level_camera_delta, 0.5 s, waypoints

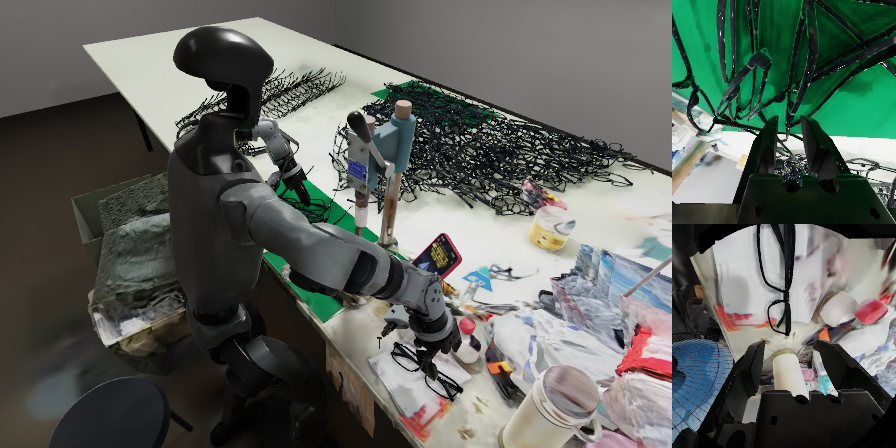R 180 586 332, 34 93 -11, 69 -17 70, 59. L -83 633 838, 40 91 -15, -21 25 95, 24. Camera 665, 0 65 76, 100 0 0

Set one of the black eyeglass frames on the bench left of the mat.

R500500500500500500501 L504504497499501499476
